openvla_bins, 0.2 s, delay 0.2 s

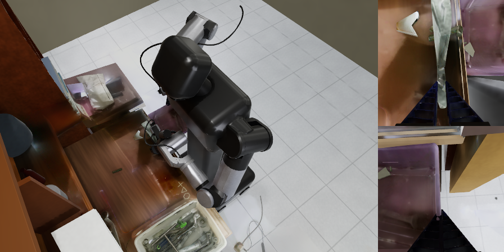R -133 -125 1534, -50 68 53, -54 -73 42, 2. L -155 105 1349, -32 5 95, 84 -44 31, 16. Camera 1239, 0 -50 -86

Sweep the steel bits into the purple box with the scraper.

128 128 128 128 128 128 0 130 127 129 129 129 129 0
